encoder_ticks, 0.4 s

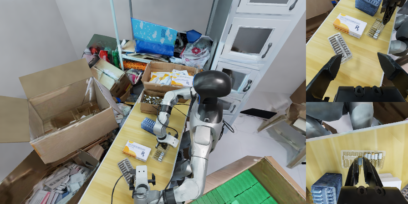R joints -80 -4 88 13 -1 6 71, 154 76 52, -26 4 -97, 19 98 -2, 9. L joints 1 78 -2 27 -36 -15 -83, 214 285 115, 24 -68 -69, -94 -35 2, 82. Camera 92 515 920, 21 -65 -74, -95 -31 0
1143,1997,3054,2194,2036,2113,2856,9,2055,2931,2022,2352,1639,1876,1107,82

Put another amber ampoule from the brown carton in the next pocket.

1178,2040,3088,2289,2006,2061,2811,4,2055,2931,2022,2352,1639,1876,1107,82
